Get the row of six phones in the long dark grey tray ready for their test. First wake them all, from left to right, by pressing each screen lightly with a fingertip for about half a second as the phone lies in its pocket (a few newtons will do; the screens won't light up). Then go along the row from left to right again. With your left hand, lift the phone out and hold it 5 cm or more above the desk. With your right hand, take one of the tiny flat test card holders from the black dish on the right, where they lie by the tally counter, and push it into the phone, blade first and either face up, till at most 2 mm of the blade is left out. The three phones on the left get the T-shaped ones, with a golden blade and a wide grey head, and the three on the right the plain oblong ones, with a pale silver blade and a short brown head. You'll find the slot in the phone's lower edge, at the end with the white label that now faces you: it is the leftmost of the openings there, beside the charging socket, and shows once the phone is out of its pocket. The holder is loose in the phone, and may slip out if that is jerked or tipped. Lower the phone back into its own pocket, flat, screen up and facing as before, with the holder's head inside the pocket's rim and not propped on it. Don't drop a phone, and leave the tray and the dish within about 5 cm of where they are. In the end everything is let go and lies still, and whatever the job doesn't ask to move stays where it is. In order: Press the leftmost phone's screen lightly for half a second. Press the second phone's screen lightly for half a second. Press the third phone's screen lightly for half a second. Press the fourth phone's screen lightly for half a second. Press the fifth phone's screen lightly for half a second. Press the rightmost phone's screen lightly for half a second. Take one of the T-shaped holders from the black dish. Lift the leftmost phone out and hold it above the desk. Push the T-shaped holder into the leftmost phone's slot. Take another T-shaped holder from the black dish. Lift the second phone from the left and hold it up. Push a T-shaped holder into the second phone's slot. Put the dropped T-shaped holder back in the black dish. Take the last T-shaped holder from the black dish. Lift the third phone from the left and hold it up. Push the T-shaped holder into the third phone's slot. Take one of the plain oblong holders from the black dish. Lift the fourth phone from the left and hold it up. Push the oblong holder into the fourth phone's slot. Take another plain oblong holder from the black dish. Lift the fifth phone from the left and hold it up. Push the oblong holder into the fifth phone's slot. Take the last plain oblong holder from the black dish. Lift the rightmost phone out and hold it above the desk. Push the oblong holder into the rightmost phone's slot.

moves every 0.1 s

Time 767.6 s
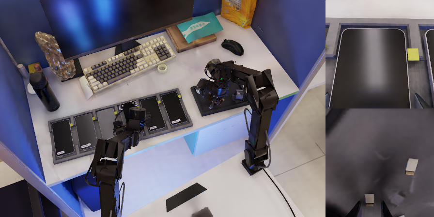C559 R552800437500600502548498588021 L457799416478569569595500530086

L501502500
hold
R500500499500500500479 L501501500500501499476
R500500499500500500479 L501501500500501499476
R501500501500500500492 L501501499500501499486
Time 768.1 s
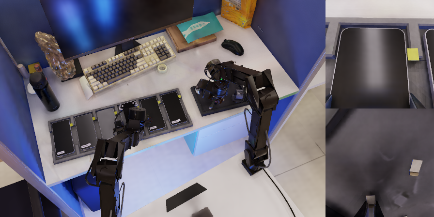C559 R552800436499600502547499588007 L457799416478568570595500530076

R502500501500500500494 L501501499500501499487
R501500501500500500494 L501501499500501499487
R501500501500500500494
R501497501 L501496499
R501494501 L501491499
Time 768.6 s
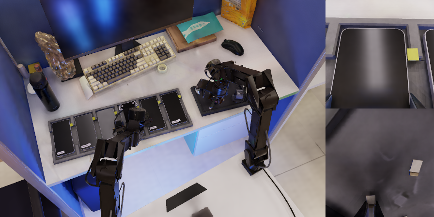C559 R552800436499600502547499588007 L457799415479569570596499529076

R501489500 L500485498
R500485499 L500478499
R500482499 L500472502
R500480499 L500467505503499501490
R500486498 L500475505503499501490
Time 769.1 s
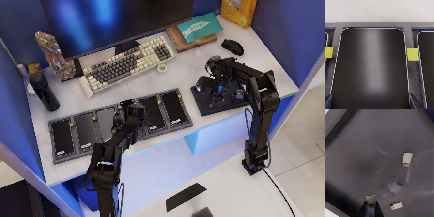C559 R552795437499600502547499588007 L458793414481571568596499528076

R500492498 L498485504503498501490
R500496499 L498490504503498501490
R500496499 L498490504503498501490
R500496499 L498490504503498501490
R500497500 L498489505504498501490
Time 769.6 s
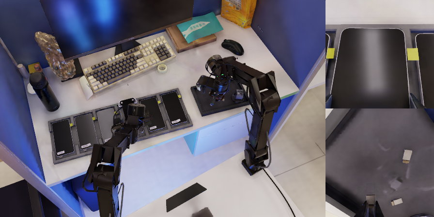C559 R552794436500600501547499588007 L458792414480571567596500528076

R500498500 L498490504503499501490
L498492504
L499495503
L499498501
hold
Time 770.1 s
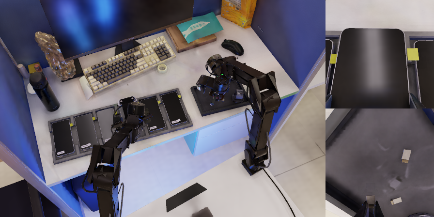C559 R552793436499600502547499588007 L458790415480570569596499529076

hold
hold
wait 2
R492488495497504503494 L501494500498497494490
R484476491493509506494 L503488500496495489490
R484477491493509506494 L504489499496496489490
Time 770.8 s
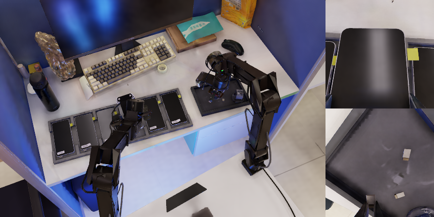C559 R550788435496600498552504585007 L457786416481572567594493533076

R483478488492510506494 L506491498495497489490
R481474486490511507494 L507493496492496487490
R481476488491510507494 L506493497493497488490
R480477486490511507494 L506493496493496487490
R478475484489513508494 L507492496492495486490
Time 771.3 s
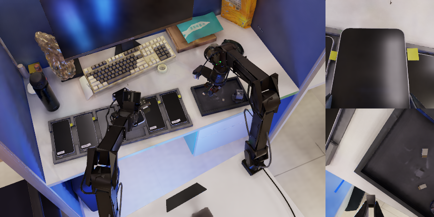C559 R542776431484598488563519575007 L459779416490578561589479541076

R482481487491511507494 L506494497493497488490
R481483487490512507494 L507496496492496487490
R476479486489514509494 L508495495490495485490
R471477484487515511494 L509492495490494482490
R471480482486516511494 L509493495490494482490
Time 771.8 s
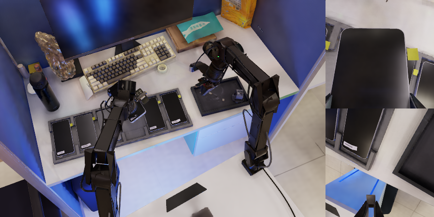C559 R531766425468592478573539557007 L461771417502584554578465552076

R471481483486516510494 L509497495489494481490
R471480484487516511494 L509499494489495481490
R471478484487516511494 L510500494490495481490
R471478485487516511494 L511500495490494481490
R470480485487516511494 L512500496490494481490
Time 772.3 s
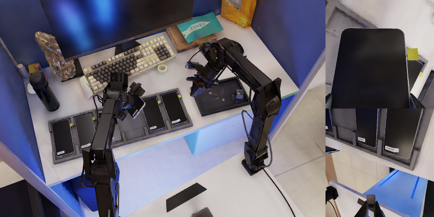C559 R519757418449581472576558529007 L462768417518587547560453565076

R470480485487517512494 L511500495489495481490
R470479486487517512494 L511499494489495480490
R470478487487516512494 L512499494489495480490
R470479487487516512494 L512498495490494480490
R470478487487516512494 L513498495490495479490
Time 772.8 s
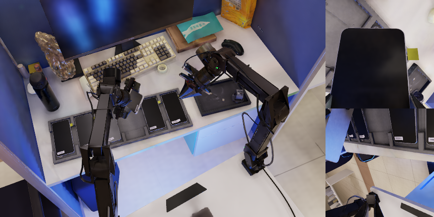C559 R507749411429566474569573498007 L464765418536584541538447576076

R469477488487516512494 L513497495490495479490
R469477489487515512494 L513496495489495479490
R470477489487515512494 L513496495489495479490
R470476489487515512494 L513495494490495478490
R470475489488516512494 L513495494490495478490
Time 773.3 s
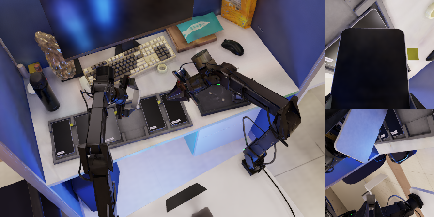C559 R494740404415549482552579468007 L466762418553576537514449585076

R471476491488517512494 L514494495490495478490
R471476492488517512494 L514494496490495478490
R471476493488517512494 L514494496490495477490
R481483498493511508494 L512497496493498483490
R481489503495510507494 L511497496493499485490
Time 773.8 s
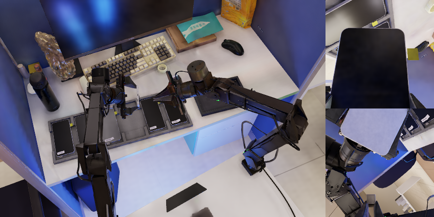C559 R483732399406535495532578447007 L468759419565566537494456590076

R478494505495510506494 L511495496493499484490
R478495504495509506494 L511495495493498484490
R484498507498506504494 L510496495494499485490
R488500508500504503494 L510495495495500487490
R490501508501502502494 L510491495497501488490
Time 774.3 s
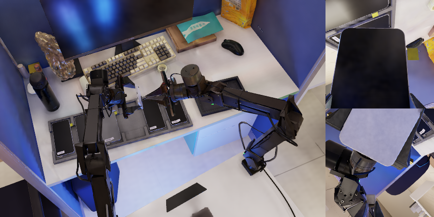C559 R477734402405532503524576440007 L470759419571559537483463591076

R492498506 L509492494497501490490
R492497504 L511493494498502492490
R491496502501501503494 L512493495498503493490
R492497502501501503494 L513493495498503494490
R493497502 L514494494498503494490
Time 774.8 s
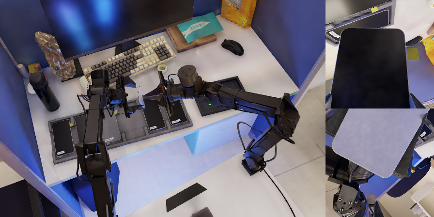C559 R475735403405532504523576440007 L471759419572558538481464591076

R493497502 L513495495498503494490
R493497501 L512495495499503495490
R495496501 L510495494498503495490
R496495501 L508496494498503495490
R496495501 L506496494498503495490
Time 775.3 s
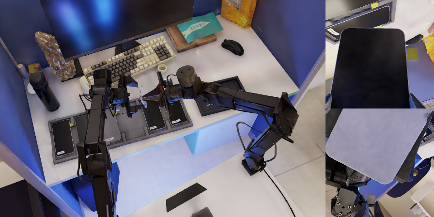C559 R474736403405532504523576440007 L473758420573557538481464591076

R496495501 L506496494498503495490
R496495501 L506496494498502495490
R498496501 L506496494498502495490
R499497501 L506497495498502496490
R499498500 L504497496499502497490
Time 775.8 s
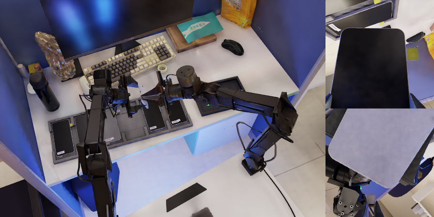C559 R473735403405530504522577440007 L474758419575555536481466592076

L503498498
L502499499
hold
hold
R499501501498499501494
R498502502497498502494
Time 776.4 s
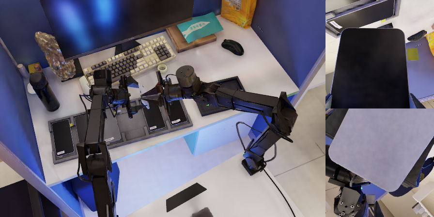C559 R472735403405529504521577439007 L475757418576555535481467592076

R499503501497498502494
R500504500
R500505499
R500505499
R501504499
